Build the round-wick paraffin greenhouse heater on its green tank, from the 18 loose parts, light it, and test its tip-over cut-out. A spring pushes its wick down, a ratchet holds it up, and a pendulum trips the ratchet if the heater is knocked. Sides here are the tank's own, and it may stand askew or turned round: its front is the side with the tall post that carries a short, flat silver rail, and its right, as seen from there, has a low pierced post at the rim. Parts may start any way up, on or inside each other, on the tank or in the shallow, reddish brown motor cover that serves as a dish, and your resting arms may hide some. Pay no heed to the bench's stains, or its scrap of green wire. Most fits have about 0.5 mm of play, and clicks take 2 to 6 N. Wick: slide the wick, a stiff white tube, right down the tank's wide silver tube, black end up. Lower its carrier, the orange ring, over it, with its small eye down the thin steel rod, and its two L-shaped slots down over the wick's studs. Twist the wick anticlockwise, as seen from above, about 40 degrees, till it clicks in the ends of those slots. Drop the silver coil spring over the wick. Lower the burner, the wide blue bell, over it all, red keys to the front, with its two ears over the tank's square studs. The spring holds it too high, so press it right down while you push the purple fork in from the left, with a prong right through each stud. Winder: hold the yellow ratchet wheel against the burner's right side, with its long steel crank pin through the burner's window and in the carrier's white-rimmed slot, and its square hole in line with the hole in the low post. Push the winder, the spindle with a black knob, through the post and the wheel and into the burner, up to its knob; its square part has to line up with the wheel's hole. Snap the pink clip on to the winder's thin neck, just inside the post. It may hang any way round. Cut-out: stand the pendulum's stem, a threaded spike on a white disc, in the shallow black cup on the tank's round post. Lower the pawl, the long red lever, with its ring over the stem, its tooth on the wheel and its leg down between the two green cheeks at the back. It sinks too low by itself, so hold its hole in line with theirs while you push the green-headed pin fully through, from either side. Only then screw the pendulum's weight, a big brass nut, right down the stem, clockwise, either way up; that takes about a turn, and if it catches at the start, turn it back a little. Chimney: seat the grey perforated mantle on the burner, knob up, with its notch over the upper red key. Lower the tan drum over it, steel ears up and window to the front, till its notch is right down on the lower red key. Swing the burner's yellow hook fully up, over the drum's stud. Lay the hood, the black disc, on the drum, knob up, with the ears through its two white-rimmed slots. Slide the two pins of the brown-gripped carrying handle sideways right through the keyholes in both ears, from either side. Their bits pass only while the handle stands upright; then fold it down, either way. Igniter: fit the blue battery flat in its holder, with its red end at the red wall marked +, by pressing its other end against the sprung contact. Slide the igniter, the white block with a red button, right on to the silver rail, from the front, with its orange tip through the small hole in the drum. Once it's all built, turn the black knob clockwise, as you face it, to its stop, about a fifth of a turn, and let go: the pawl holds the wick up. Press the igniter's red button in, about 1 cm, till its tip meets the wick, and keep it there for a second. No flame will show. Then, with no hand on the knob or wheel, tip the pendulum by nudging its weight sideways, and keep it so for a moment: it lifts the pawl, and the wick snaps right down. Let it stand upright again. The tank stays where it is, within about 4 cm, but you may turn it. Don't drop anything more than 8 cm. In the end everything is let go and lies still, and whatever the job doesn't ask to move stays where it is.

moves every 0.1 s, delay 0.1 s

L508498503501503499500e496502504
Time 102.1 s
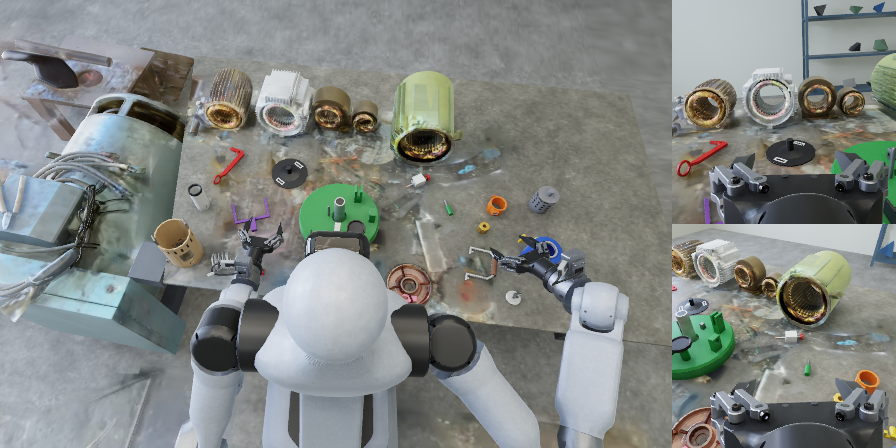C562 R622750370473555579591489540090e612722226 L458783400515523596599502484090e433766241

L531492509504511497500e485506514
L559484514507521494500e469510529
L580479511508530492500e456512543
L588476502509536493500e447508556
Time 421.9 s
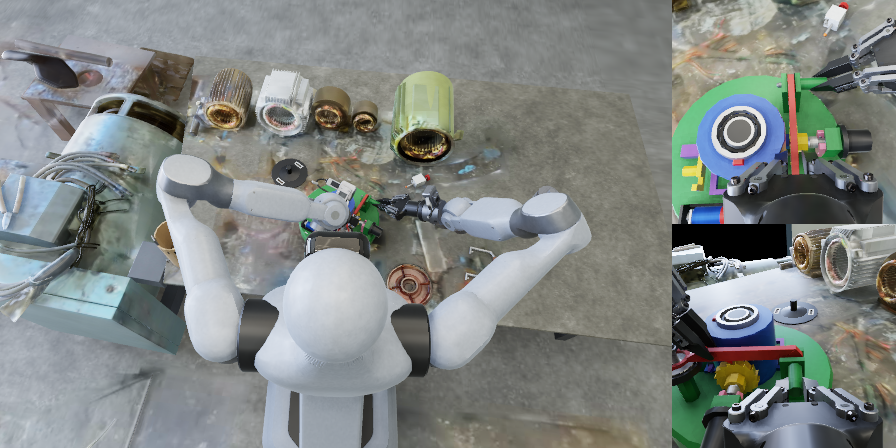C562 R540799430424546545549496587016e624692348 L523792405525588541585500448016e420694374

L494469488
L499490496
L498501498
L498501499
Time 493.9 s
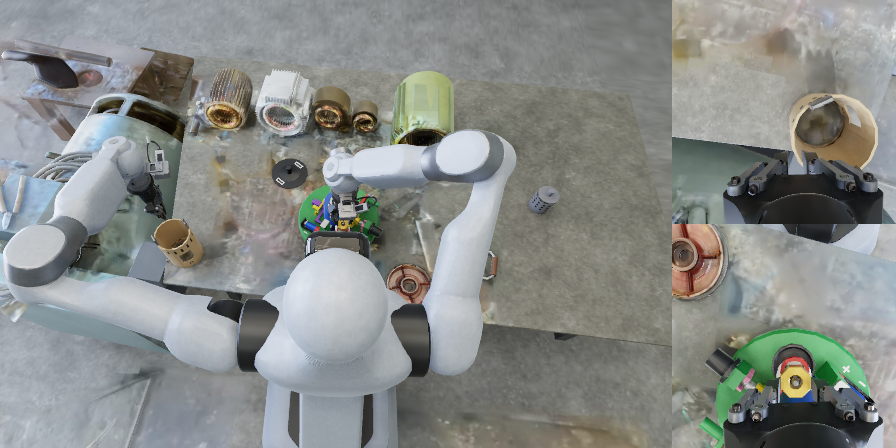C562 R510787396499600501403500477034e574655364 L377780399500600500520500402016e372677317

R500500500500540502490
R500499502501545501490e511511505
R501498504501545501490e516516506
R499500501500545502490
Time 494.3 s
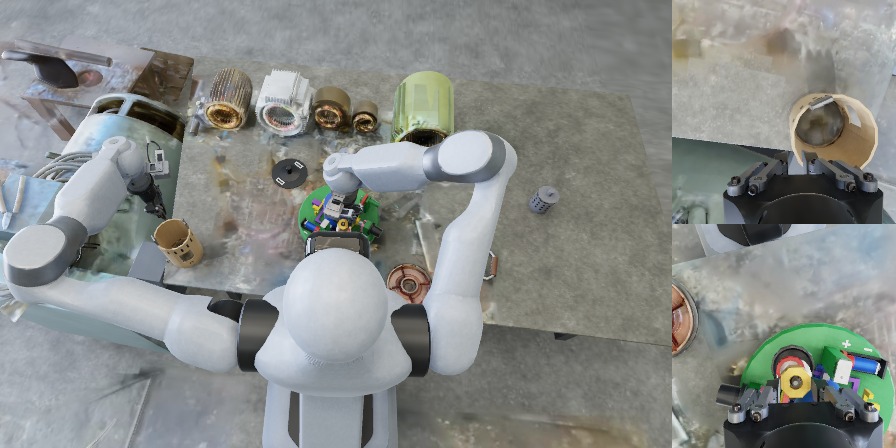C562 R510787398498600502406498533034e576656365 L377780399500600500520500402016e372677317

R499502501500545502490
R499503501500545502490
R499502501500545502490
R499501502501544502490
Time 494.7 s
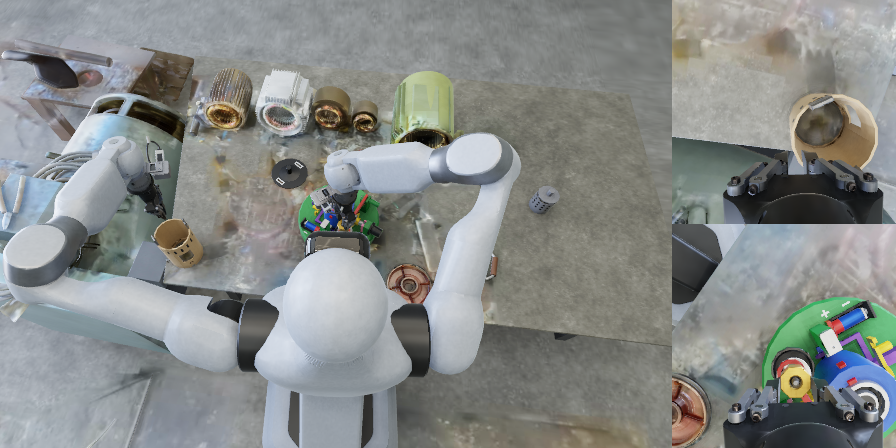C562 R511787400498600503449496586034e579660366 L377780399500600500520500402016e372677317

R500501501501545502490
R506501503501528499490e465466487
R506500504502514498490e482484493
R505499504502503498490
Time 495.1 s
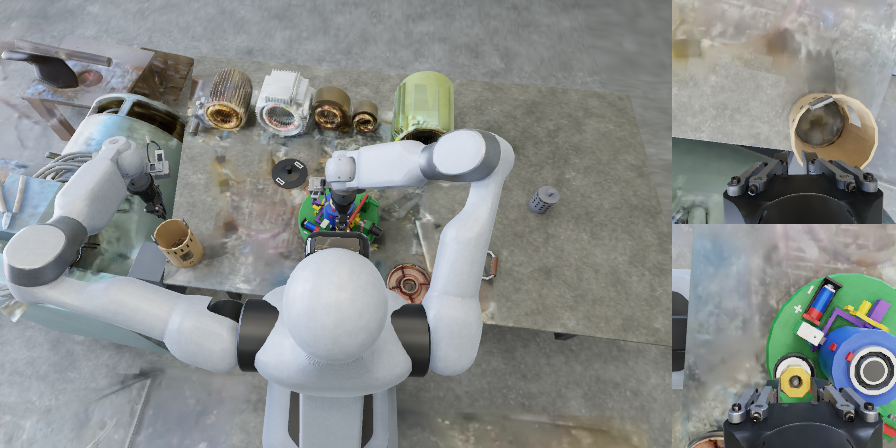C562 R510787400496600504493496600034e572653363 L377780399500600500520500402016e372677317

R505499503
R500500500500500500490
R500500500
hold
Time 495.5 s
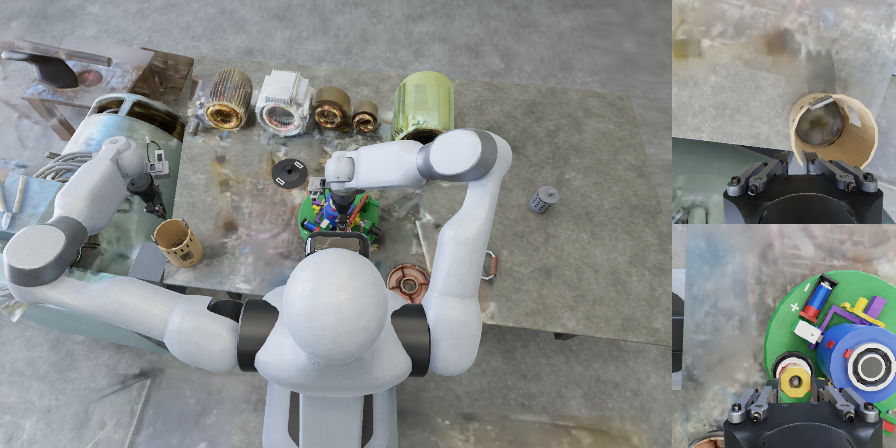C562 R511787401497600505494495600034e571652363 L377780399500600500520500402016e372677317

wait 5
R500500500500500500514
R500500500500500500512
R500500500500500500510
hold
hold
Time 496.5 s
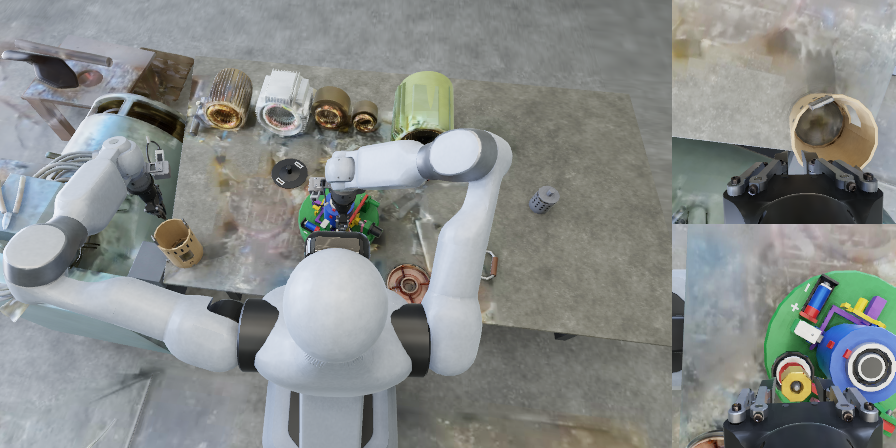C562 R511787401497600505494495600045e570651362 L377780399500600500520500402016e372677317

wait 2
R500500500500478499500
R500500500500455498500
R502499501501450497500
R503499502501450498500
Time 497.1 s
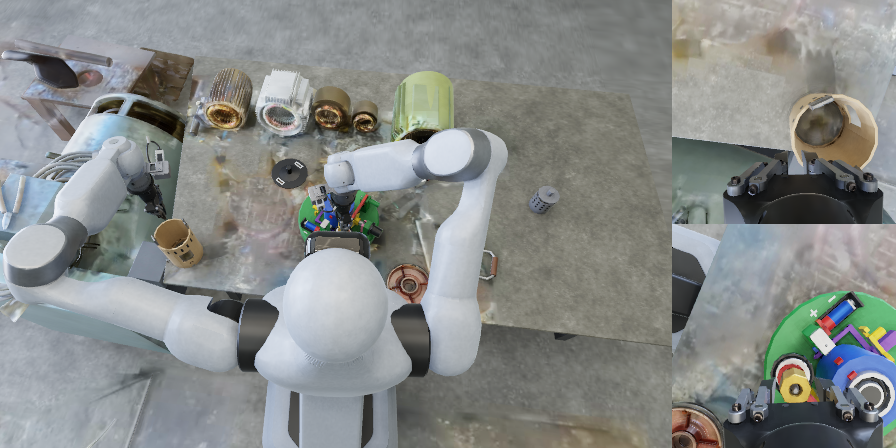C562 R509787400496600503452495588045e568650362 L377780399500600500520500402016e372677317

R502499500500450498500e508505502
R502499500500450497500e515510505
R497500497499450499500
R497500498500450499500
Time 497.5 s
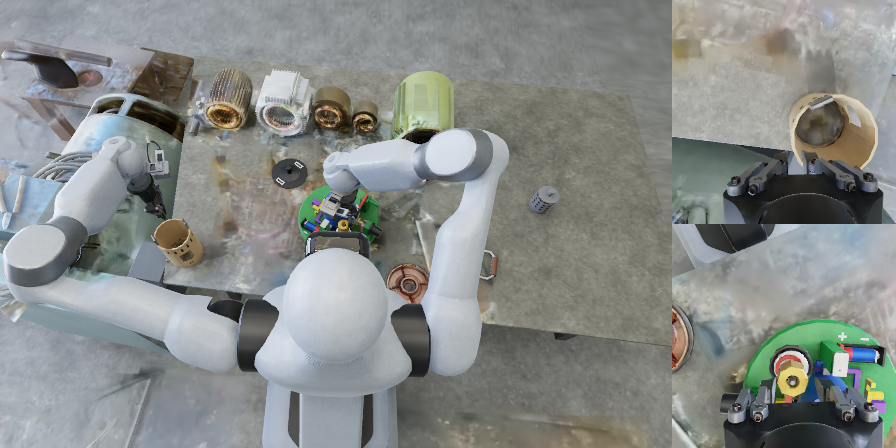C562 R509787397498600501402498518045e570651362 L377780399500600500520500402016e372677317

R499500499500450499500e517512505
R500499499500450498500e525519508
R497501497499450499500
R495500496499449499500
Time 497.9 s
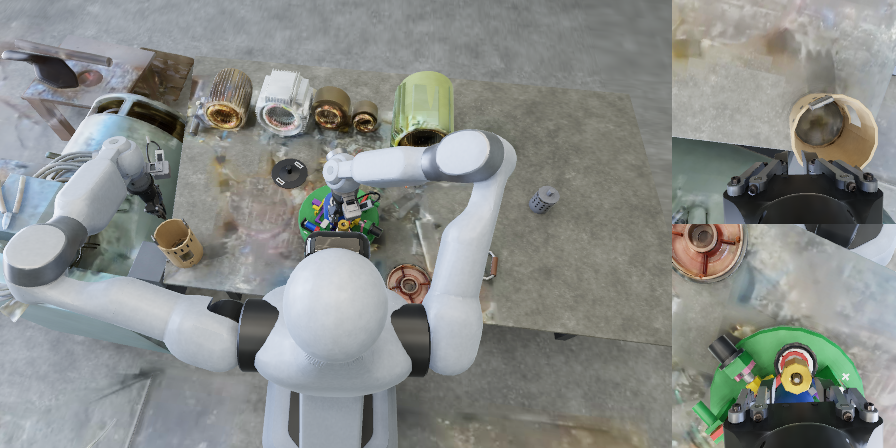C562 R511787396501600501412501452045e575655364 L377780399500600500520500402016e372677317

R497500496499473500460
R496500496499495501460
R498500498499500501466
R498500498499500501466
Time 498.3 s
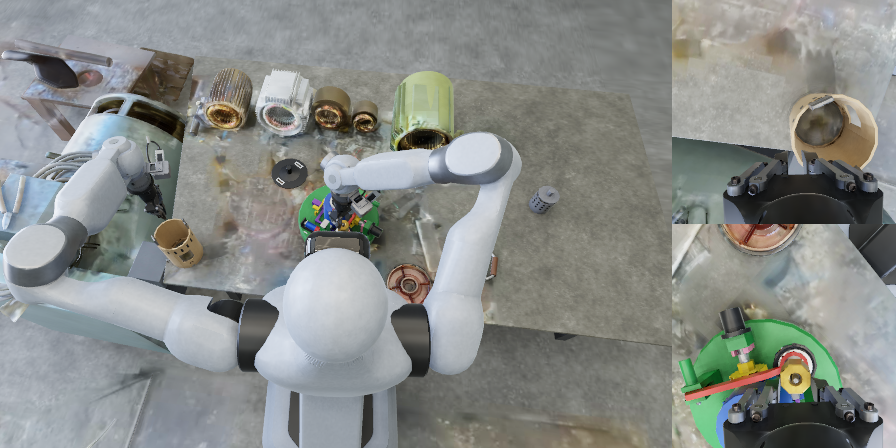C562 R511787395501600501433501426034e579659365 L377780399500600500520500402016e372677317

R498500498499500500466
R498500498
R498500498
R498500498
